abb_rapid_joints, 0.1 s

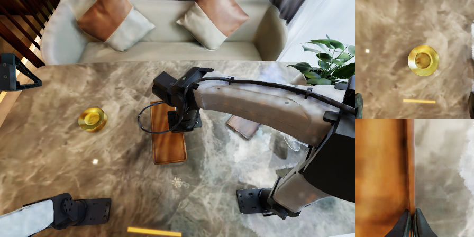R joints 48 111 85 -63 0 44, 245 -36 63, 1 2 -100, 8 -100 -2, 6. L joints 13 78 98 -84 6 10, 279 352 291, 44 -2 -90, 0 -100 2, 98. Camera 53 5 544, 44 -5 -90, -5 -100 3
T_ROB_R: MoveAbsJ [48.1,111.4,85.2,-62.6,-0.4,43.6], vmax, fine, tool0;
T_ROB_R: g_MoveTo 5.9;
T_ROB_L: MoveAbsJ [12.6,78.4,97.5,-84.0,6.3,10.4], vmax, fine, tool0;
T_ROB_L: g_MoveTo 98.2;

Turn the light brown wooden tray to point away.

T_ROB_R: MoveAbsJ [48.8,114.9,85.4,-61.2,-0.2,48.4], vmax, fine, tool0;
T_ROB_R: g_MoveTo 0.0;
